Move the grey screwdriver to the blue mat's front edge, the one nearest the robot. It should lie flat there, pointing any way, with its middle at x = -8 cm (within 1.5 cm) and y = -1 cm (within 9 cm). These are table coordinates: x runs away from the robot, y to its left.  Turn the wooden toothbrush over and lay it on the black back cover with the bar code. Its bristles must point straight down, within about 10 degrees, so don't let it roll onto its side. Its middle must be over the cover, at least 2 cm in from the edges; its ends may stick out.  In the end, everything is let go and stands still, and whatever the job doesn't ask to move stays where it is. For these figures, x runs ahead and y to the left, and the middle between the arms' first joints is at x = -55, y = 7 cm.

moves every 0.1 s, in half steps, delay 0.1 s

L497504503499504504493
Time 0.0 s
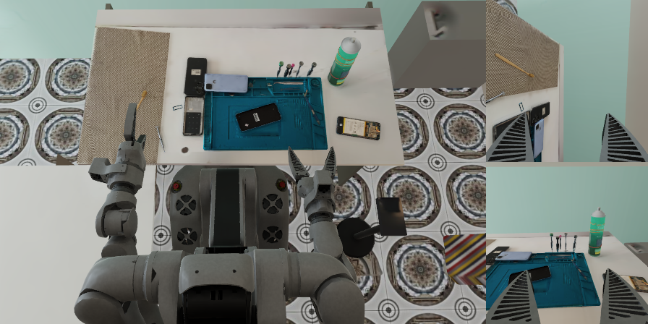C571 R552765349502535593600499498119e554728184 L425751366500535593497407535119e430757209

L494510504497508507493
L494520511497516514488e411494505
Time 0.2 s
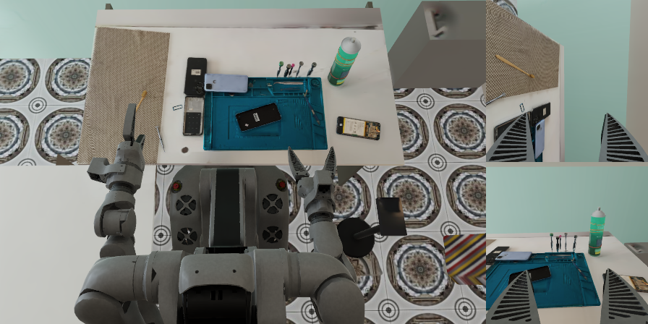C571 R552765349502535593600499498119e554728184 L424752366501536593500407536112e426757210

L490528515497520520492e386488506
L481538521495528530488
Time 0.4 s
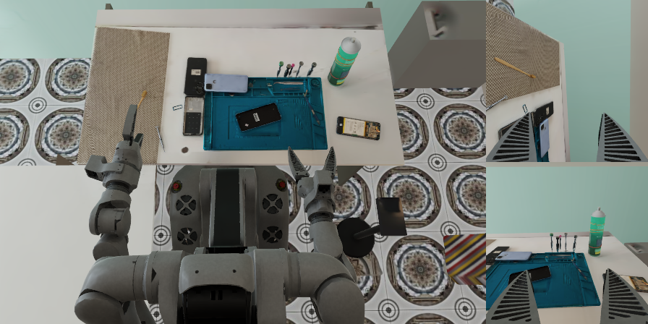C571 R552765349502535593600499498119e554728184 L422755367505538592508408537103e417756210

L481544523493536536492
L479550526491542540488
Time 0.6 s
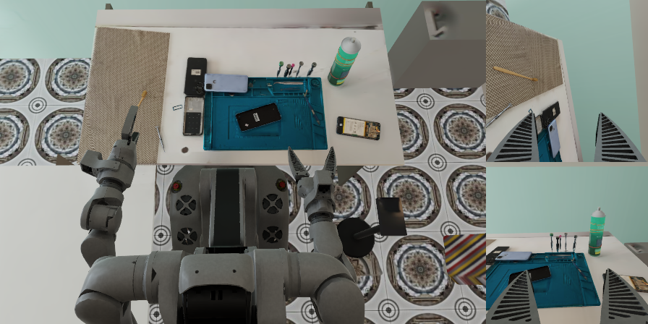C571 R552765349502535593600499498119e554728184 L419760369511541590524411538094e405753213

L477554528491544541493e354436545
L474556529491544541489e360422554
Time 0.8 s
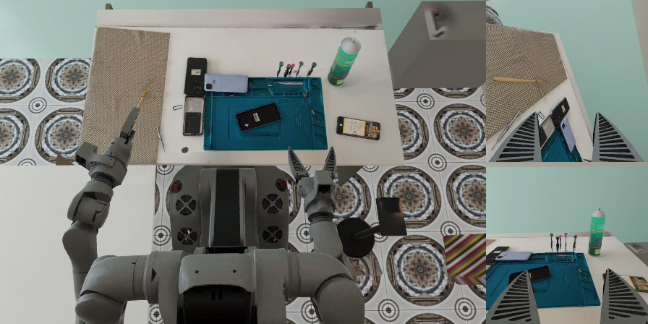C571 R552765349502535593600499498119e554728184 L416765371518546587541416535086e391748217

L473558526490544543493
L470558527490544543488
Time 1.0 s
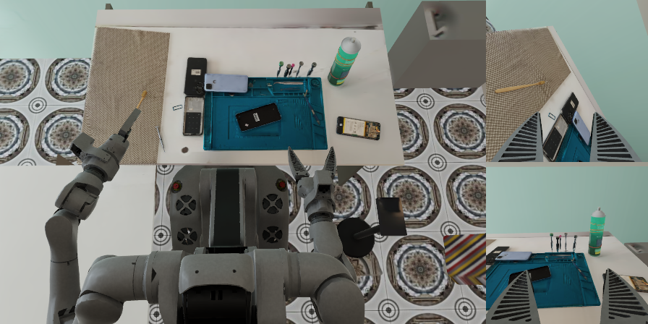C571 R552765349502535593600499498119e554728184 L413771374524552582558425531078e379741223

L470554527492542544492
L463552529492542544488
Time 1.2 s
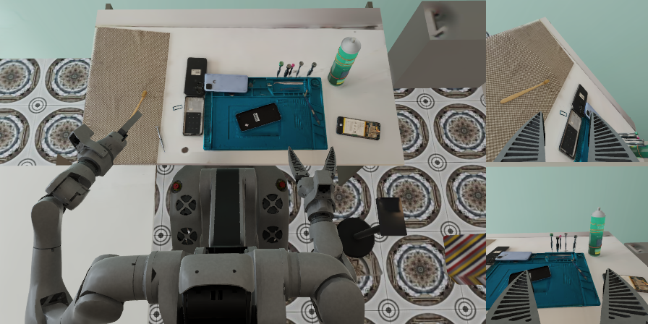C571 R552765349502535593600499498119e554728184 L410777376527558577573435523069e371734230

L468554528491542541493
L463552529492542544488
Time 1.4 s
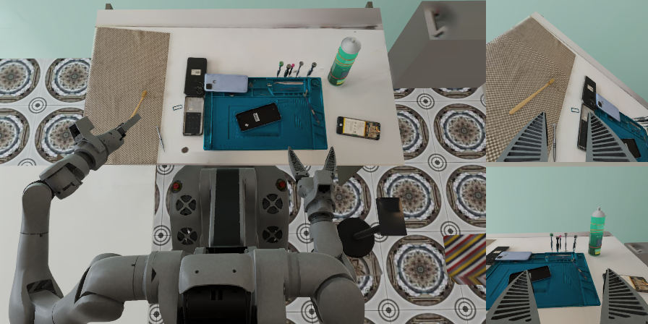C571 R552765349502535593600499498119e554728184 L407784378530565570584447513061e366728239

L463548529492542544492
L461546530491542541488
